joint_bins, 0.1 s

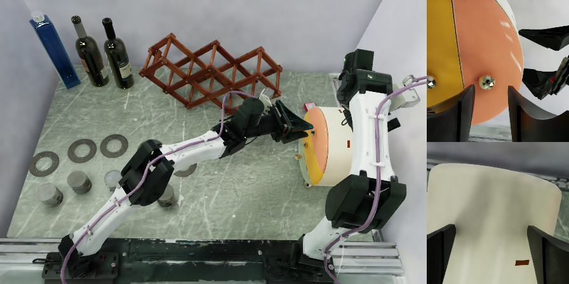R joints -10 96 103 -76 42 63, 326 -457 268, 14 -70 -70, -99 -16 -4, 81. L joints -55 145 122 19 20 -88, 346 -316 217, 28 -96 -7, 2 -7 100, 36. Camera -150 -23 944, 52 -3 -85, 0 -100 4

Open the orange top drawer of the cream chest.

128 129 129 127 128 128 235 128 128 127 129 128 128 106
